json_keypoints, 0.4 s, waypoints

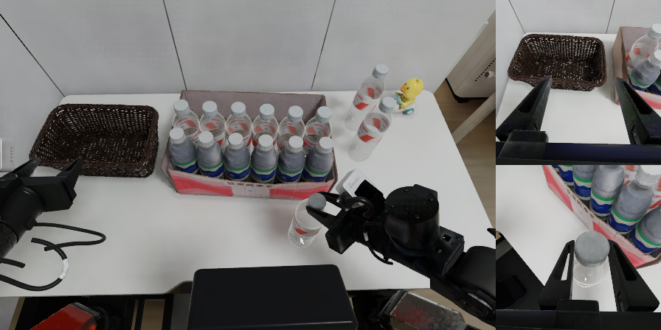R 181 -142 213, 62 61 -50, 70 -71 0, 32. L 231 294 297, 91 -2 -42, -2 -100 0, 65. Camera -16 -10 708, 49 -1 -87, -3 -100 0
{"right": {"points": [107.6, -214.3, 273.9, 163.2, -123.1, 213.4, 199.7, -160.2, 213.3]}, "left": {"points": [122.4, 295.8, 348.2, 230.5, 251.2, 297.7, 231.8, 336.5, 297.3]}}

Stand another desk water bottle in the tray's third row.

{"right": {"points": [163.0, -267.3, 411.9, 244.3, -211.4, 342.8, 254.1, -228.9, 343.2]}, "left": {"points": [122.3, 296.0, 348.0, 230.4, 250.8, 297.7, 231.8, 337.2, 297.1]}}
